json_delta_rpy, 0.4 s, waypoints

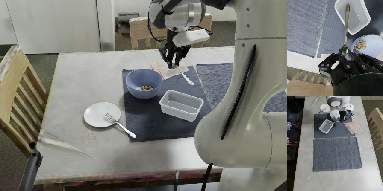R 651 59 117, 0 3 -100, -37 93 3, 30. Camera -404 261 837, 77 -6 -64, -8 -100 0

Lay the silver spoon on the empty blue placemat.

{"arm": {"position": {"x": 33.7, "y": -224.5, "z": -31.1}, "rotation": {"roll": -0.2, "pitch": 0.4, "yaw": -12.5}, "grip": 0.00}}
